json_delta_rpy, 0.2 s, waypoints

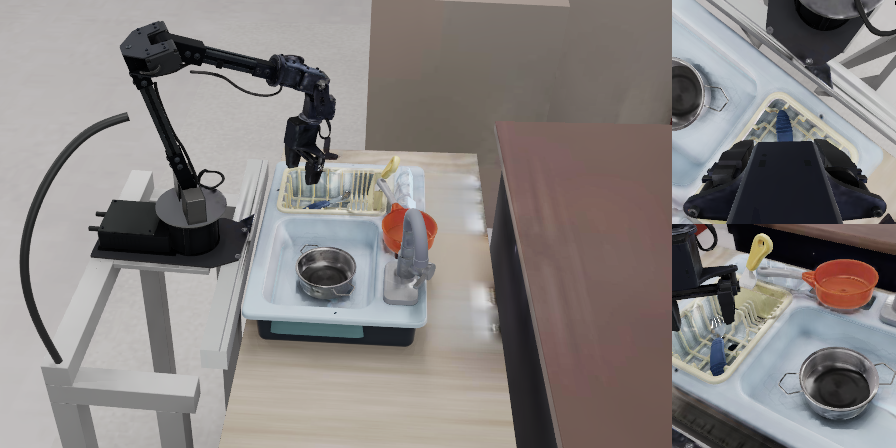R 181 67 144, -17 -14 -98, -61 79 -1, 50. Camera 318 -1050 934, -6 78 -63, 100 7 0

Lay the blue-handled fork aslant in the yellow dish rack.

{"done": true}
